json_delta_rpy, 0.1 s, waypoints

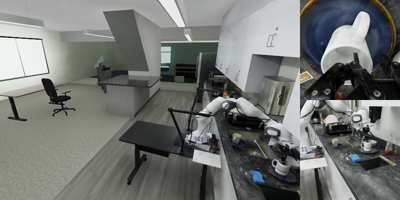R 672 -345 233, 16 -7 -98, 42 91 0, 42. Camera -16 -1718 1137, -34 88 -32, 93 36 0

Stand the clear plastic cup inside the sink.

{"arm": {"position": {"x": -25.2, "y": 11.1, "z": 49.5}, "rotation": {"roll": 0.1, "pitch": 0.0, "yaw": 0.1}}}
